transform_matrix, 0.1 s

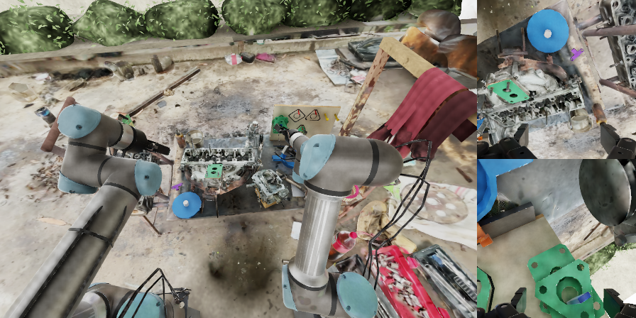R 751 -265 179, 91 10 -40, 12 86 50, 88. L 480 285 376, 48 -23 -85, 42 91 0, 82. Camera -43 26 924, 63 -4 -77, -8 -100 -2
right matrix: -0.399 0.123 0.909 0.751 0.502 0.859 0.104 -0.265 -0.767 0.498 -0.404 0.179; gripper: 0.088
left matrix: -0.770 0.421 0.479 0.480 0.356 0.907 -0.226 0.285 -0.529 -0.003 -0.849 0.376; gripper: 0.082

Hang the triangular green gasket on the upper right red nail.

right matrix: -0.395 0.120 0.911 0.769 0.503 0.858 0.105 -0.263 -0.769 0.499 -0.399 0.171; gripper: 0.087
left matrix: -0.771 0.421 0.478 0.480 0.356 0.907 -0.226 0.285 -0.529 -0.004 -0.849 0.377
